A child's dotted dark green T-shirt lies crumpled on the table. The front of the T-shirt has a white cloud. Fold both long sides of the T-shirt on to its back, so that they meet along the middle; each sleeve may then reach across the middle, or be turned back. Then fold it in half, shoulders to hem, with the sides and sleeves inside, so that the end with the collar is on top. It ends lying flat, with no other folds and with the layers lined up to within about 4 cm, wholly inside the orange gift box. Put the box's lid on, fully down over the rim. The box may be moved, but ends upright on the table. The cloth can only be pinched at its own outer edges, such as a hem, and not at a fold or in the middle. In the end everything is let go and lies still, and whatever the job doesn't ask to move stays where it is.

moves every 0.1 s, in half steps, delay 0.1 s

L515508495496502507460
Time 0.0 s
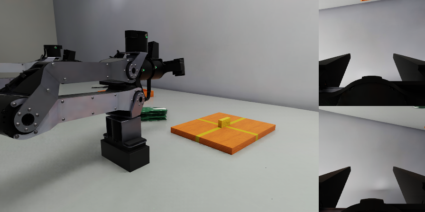C513 R511510431555503584417514554088 L418513525566500575426486566088

R502504499 L533520490490506515460
R502506499 L571540479477516534460
L597552474470520548477
L620562467463526559489
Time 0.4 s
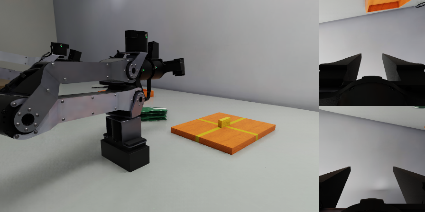C513 R511510431555503584417514554088 L425518524568516572431482570038

L631568464460526564500
L639572463457526567500
L643578460456528571500
L644578460456528571500
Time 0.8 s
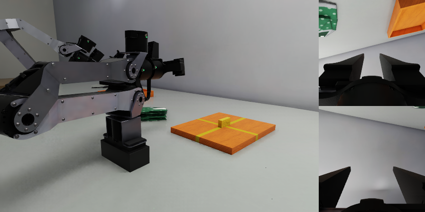C513 R511510431555503584417514554088 L445528518564555553449478583032

L643574460456526569500
L641570463457524567500
L638566466458524564500
L607578473461524559500
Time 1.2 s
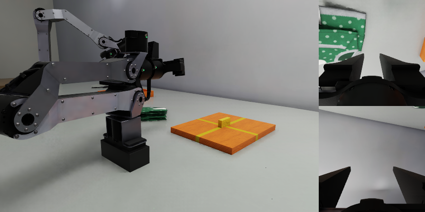C513 R511510431555503584417514554088 L467541511539589525471486595032

L579594479463522557500
L547580488476514538500
L522550498492506515500
L503514497
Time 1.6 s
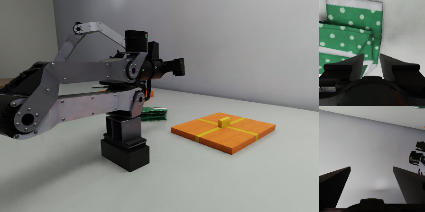C513 R511510431555503584417514554088 L479555508512599505484497599032

L504498499
hold
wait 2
L504512499
L504524501
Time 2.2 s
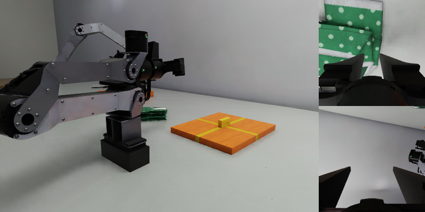C513 R511510431555503584417514554088 L479556508511599504485497599032

L504524501
L502526499
L498518501498500501468
L498510499498500501468
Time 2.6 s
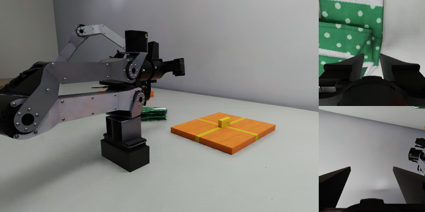C513 R511510431555503584417514554088 L481559508512599504486497599024

L496506499499500502483
L498506499499500502490
L498506499499500502490
L498504501500500500491
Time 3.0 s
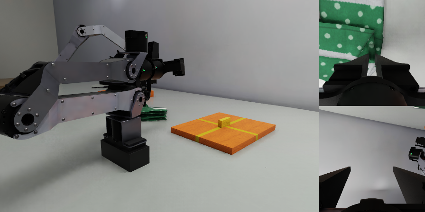C513 R511510431555503584417514554088 L481560508512599504486498599010

hold
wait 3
L499484496506504498491
L501466496512508497491
L507424488524518491491
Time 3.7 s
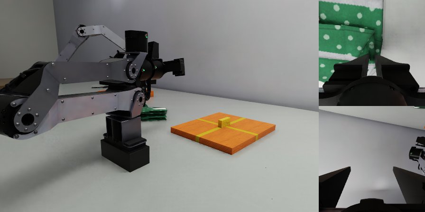C513 R511510431555503584417514554088 L480559509511599506486496599010

L512388478533528486491
L514366469538534480491
L511360472542534479491
L510360476543532483491
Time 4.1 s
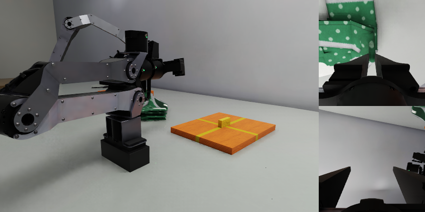C513 R511510431555503584417514554088 L482539507524593526503472596010

L512360476541532484491
L522358481539530484491
L525356484539528484491
L530354487537526485491
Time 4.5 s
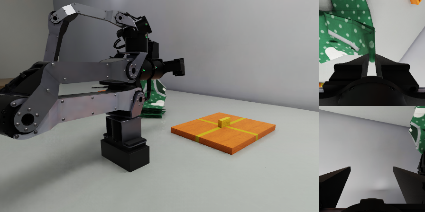C513 R511510431555503584417514554088 L485513505539580545520445581010

L530354489537524485491
L533354492537524485491
L533354492537524485491
L533354492537522485491
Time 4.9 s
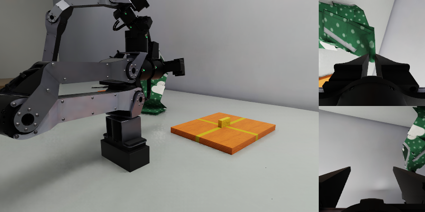C513 R511510431555503584417514554088 L490486504554563557528423558010

L533354490535522484491
L534360494536522481491
L535360498536522479491
L540374507534516473491
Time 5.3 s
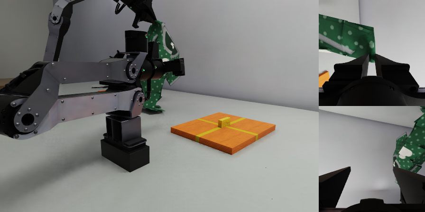C513 R511510431555503584417514554088 L496460505567542561531409530010

L542384517533512470491
L549410533530508468491
L554428549527504465491
L557444558527500465491
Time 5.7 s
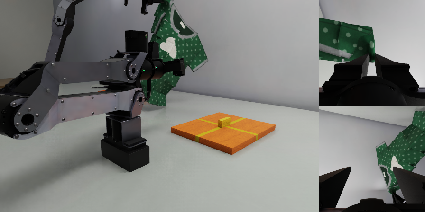C513 R511510431555503584417514554088 L506438509578513561513401504010

L561458559526498467491
L560466555523498472491
L555466551522498475491
L535466535517498478491
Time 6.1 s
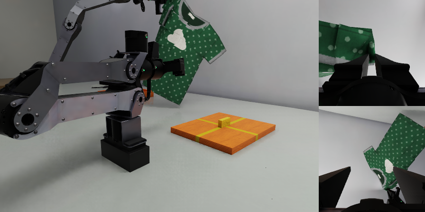C513 R511510431555503584417514554088 L518431520578487561495401486010

L519470523511498482491
L502472508505500488491
L496480499502500491491
L493484498
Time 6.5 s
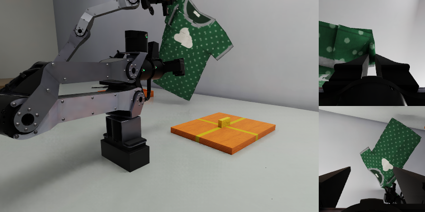C513 R511510431555503584417514554088 L523429525576478561488403479010

L495488497
L495490497
L495490497
L497492497
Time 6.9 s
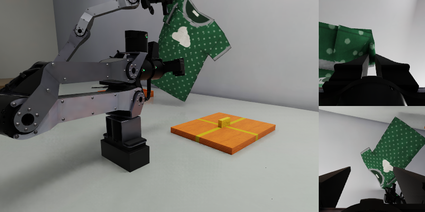C513 R511510431555503584417514554088 L523428524576476561486403479010

L498494499
hold
hold
hold
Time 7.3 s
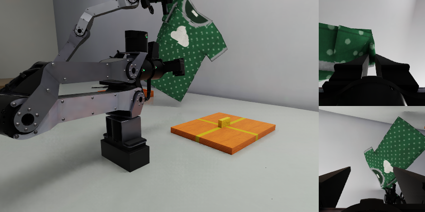C513 R511510431555503584417514554088 L522427524576476561486403479010

hold
hold
hold
hold
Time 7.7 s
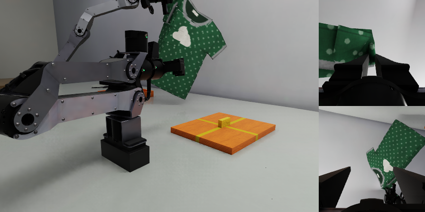C513 R511510431555503584417514554088 L522427524576476561486403479010

hold
hold
hold
hold
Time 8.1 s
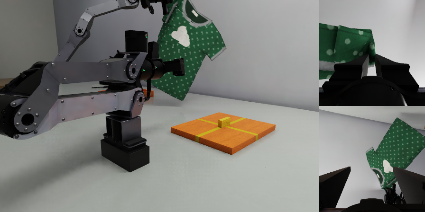C513 R511510431555503584417514554088 L522427524576476561486403479010

hold
hold
hold
hold
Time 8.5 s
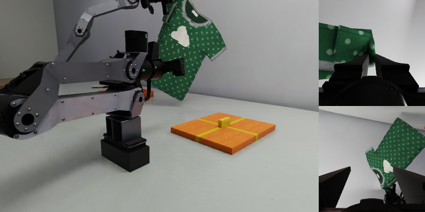C513 R511510431555503584417514554088 L522427524576476561486403479010

hold
hold
hold
hold
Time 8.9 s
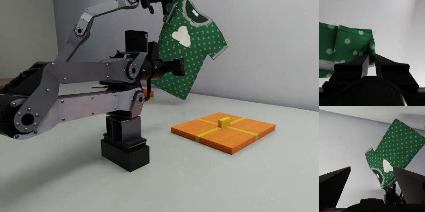C513 R511510431555503584417514554088 L522427524576476561486403479010

hold
hold
hold
hold
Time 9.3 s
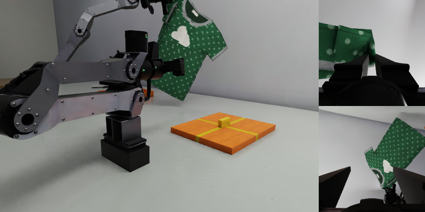C513 R511510431555503584417514554088 L522427524576476561486403479010

hold
hold
hold
hold
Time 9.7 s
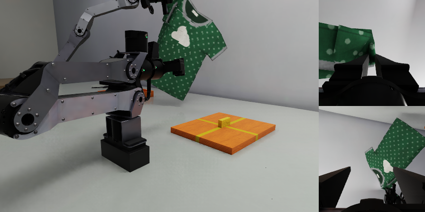C513 R511510431555503584417514554088 L522427524576476561486403479010

hold
hold
hold
hold
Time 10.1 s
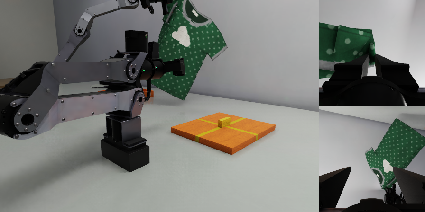C513 R511510431555503584417514554088 L522427524576476561486403479009

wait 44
L490514495494500508492
L480526489488498516492
L456556478477496534492
L443584463467498549492
L430602454463498557492
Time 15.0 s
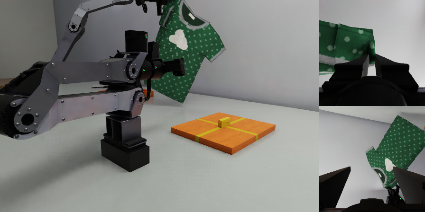C513 R511510431555503584417514554088 L516434523576494564500400491009

L423606458462498555492
L420610461462498549492
L420612461465498544492
L417616460466500535492
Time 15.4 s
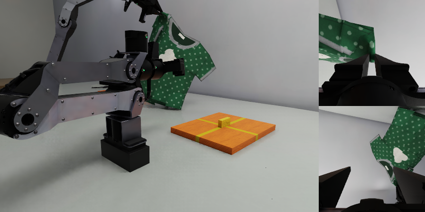C513 R511510431555503584417514554088 L501454515570537561532407519009

L417624460467500530492
R498504499491494498460 L414632463467500529492
R495508497483490499460 L414634463468500526492
R493514492465480496463 L415634465472502525492
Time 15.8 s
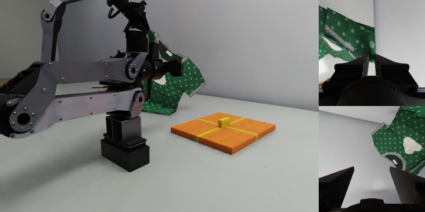C513 R510511431552506585415516550064 L486475507562561549546421540009

R486518489450468492482 L417634466473504522492
R491522484442468494493 L424636470477508519492
R490522486441466497500 L428636473480510516492
R488524487441466497500 L431640479484512515492
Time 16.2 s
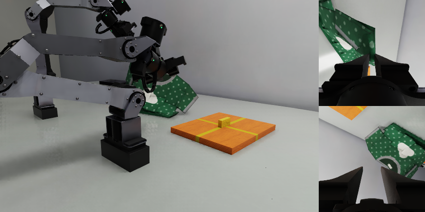C513 R507517429533536587409536520037 L472499499557575533557435550009

R486524487439464497500 L434640480486514515492
R486524487438462495500 L436638479487516514492
R486522489438462495500 L436636479489516512492
R485524490438460495500 L438626481490516509492
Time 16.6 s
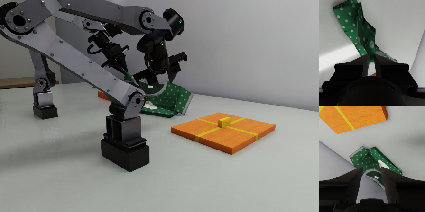C513 R504524425515570570411540479037 L462523494556581519565443550009

R483524491438460493500 L441620482492516509492
R485522492442462494500 L447606484495518506492
R486520494446462495500 L449598484499518502492
R491514496462474497500 L454586486501516502492
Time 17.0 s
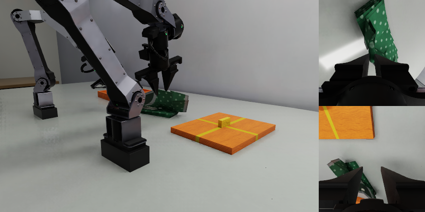C513 R501529422505593537423527443037 L454542491557581509572445543008

R493508498474482497500 L456580486499516502492
R498502499489490497500 L466560491499510502492
L469546494499506504493
L480526497
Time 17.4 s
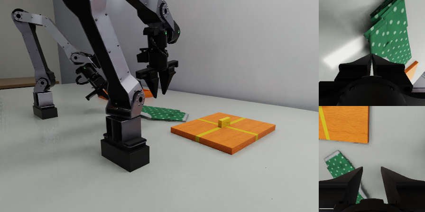C513 R500531422503597523429518432037 L449553489560580503574443536000

L487516500
L492512500
L492510500
L490510501
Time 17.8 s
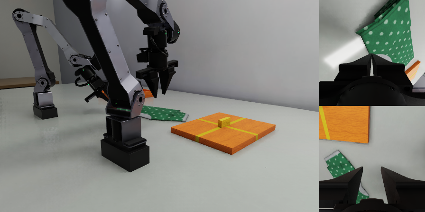C513 R500531422503597523430519431037 L448555488560580503574443535000

L490510501
L492508500
L496504499
hold
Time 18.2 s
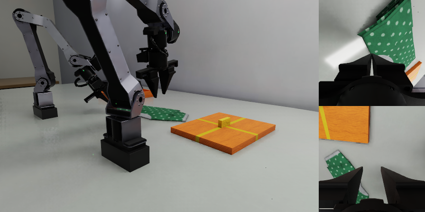C513 R500531422503597523430519431037 L447555488560580503575444535000

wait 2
R500506515498496501500
R503512530496490501500
R503528566493478504500 L502502499497496505533
R505538594493470504500 L502502501496492509533
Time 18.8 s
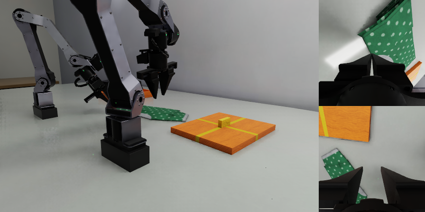C513 R500533426501598520434516427037 L447556488559581503575444536005

R504546613490464507500 L507500502493484519523
R506548621490460507500 L513496502489478526505
R506552626490460509500 L519494501487476533500
R506552626490462509500 L521494502487476535500
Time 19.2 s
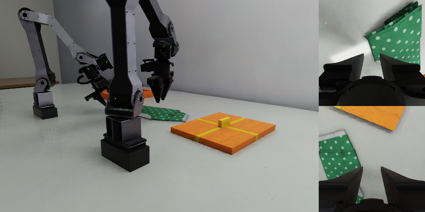C513 R501542446494599512456508411037 L446557489544590503577460549032

R501566587492466507500 L524494503487476533500
R496578551493470506500 L522494504487474533500
R494560516493484504500 L520496505488476531500
R496534507 L520496503489478528500
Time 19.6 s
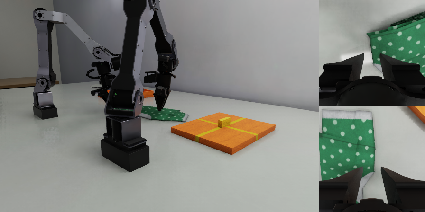C513 R501555461488599503477500403037 L448557489520598500575485565032

R498510507 L516496504494484521500
R499502504 L513496502495490512500
L509496502497494505500
L507496502
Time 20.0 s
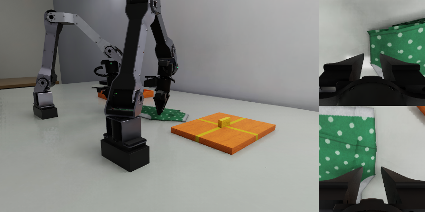C513 R501557461488599502478499402037 L450557489508600496570497572032

L504496501
L502496501
hold
hold
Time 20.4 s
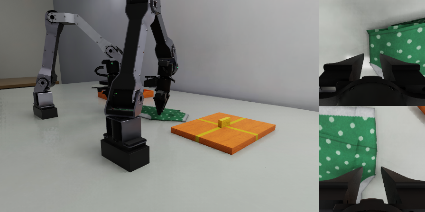C513 R501557462488599503478500402037 L450557489507600496569498572032

hold
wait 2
R499514498 L500514500
R497526497 L502528499
R496530493 L502532499
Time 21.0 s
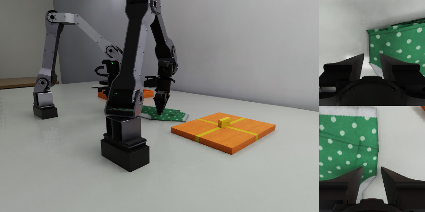C513 R501558462488599504478502402037 L451557489507600496569498573032

R495528491 L498532499
R496516493499500502464 L498518499500500500468
R496506495499500502464 L496510499501500502468
R499504498500500500479 L496506499501500502482
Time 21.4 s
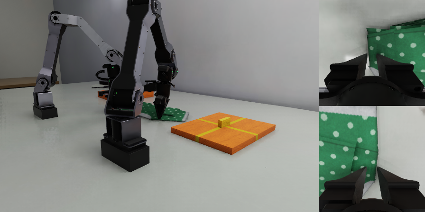C513 R501562462487599504478501402017 L451561489507600496569498573015

R501502498500500500489 L498504499500500500489
R501502498498500501489 L499504498500500500489
R499502496498500501489 L498504501500500500489
L498504499
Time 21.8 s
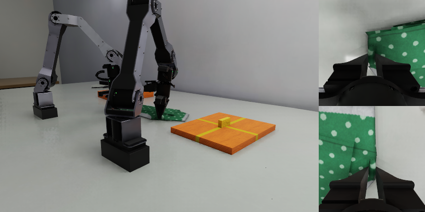C513 R501562462487599504478501402012 L451561489507600496568498573012

L498504499
hold
hold
hold
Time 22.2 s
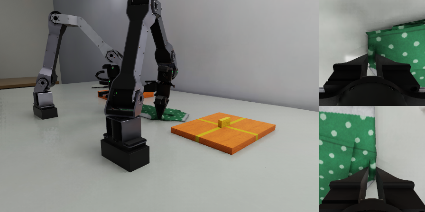C513 R501562462487599504478501402012 L451562489508600496568497573012

hold
hold
hold
R507486504506502498490 L508486506503502495490
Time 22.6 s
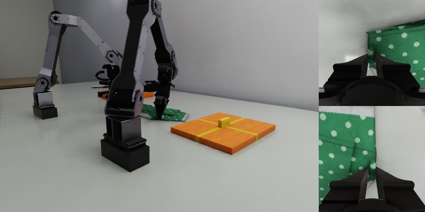C513 R501562462487599504478501402012 L451562489508600496568498573012

R513470509512506499490 L516470512505502490490
R528432519526512497490 L538432529512502476490
R544400531538518495490 L560398541516504464490
R552378535546524493490 L573374551520504455490
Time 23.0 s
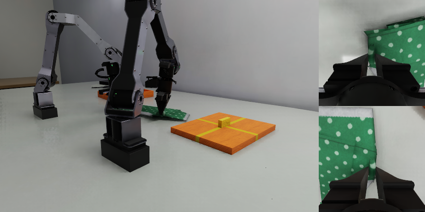C513 R503555463488598514474510404012 L454556492515599501569489571012

R554374534548524492490 L575368551522502454490
R551372533548522492490 L573366549522502454490
R551372531546522493490 L572364548522504454490
R546368528543522491490 L565358545521502456490
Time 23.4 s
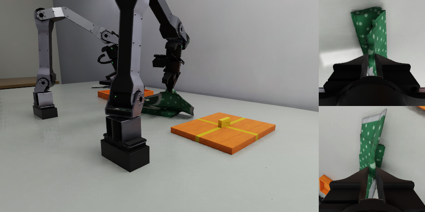C513 R513532469496590544461539417012 L466534501540591513565462566012

R545362524542520488490 L560354541521500458490
R535354521539518484490 L551346533522498460490
R530350516535520484490 L545344526520496463490
R527348513534520482490 L537340520519496465490
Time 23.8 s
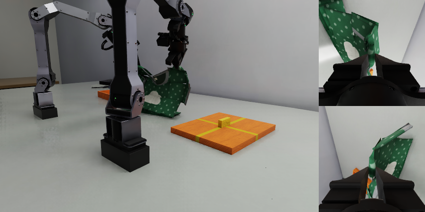C513 R520508474509576565454561435012 L477510508560576525552439559012

R524346510534518482490 L535338519520496467490
R521346506532518482490 L532338516520496469490
R521346506532518482490 L533338511520496467490
R519346507532516480490 L531340512520496467490
